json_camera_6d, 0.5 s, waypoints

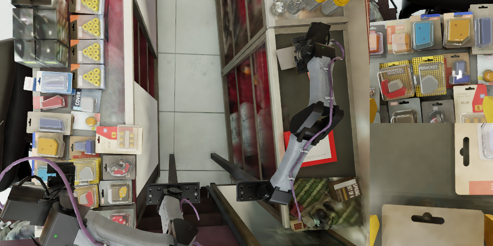R 496 -289 982, 31 -22 92, 24 96 15, 92. L -355 176 639, -53 -2 85, 7 -100 2, 92. Camera 974, 6 -1 -100
{"right": {"position": [0.496, -0.289, 0.982], "rotation": [0.918, -0.177, -0.354, 0.240, 0.960, 0.145], "gripper": 0.092}, "left": {"position": [-0.355, 0.176, 0.639], "rotation": [-0.844, -0.068, -0.532, 0.069, -0.997, 0.018], "gripper": 0.092}}

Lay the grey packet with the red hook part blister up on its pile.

{"right": {"position": [0.497, -0.294, 0.991], "rotation": [0.913, -0.192, -0.360, 0.258, 0.955, 0.144], "gripper": 0.093}, "left": {"position": [-0.355, 0.176, 0.639], "rotation": [-0.844, -0.068, -0.532, 0.069, -0.997, 0.018], "gripper": 0.093}}
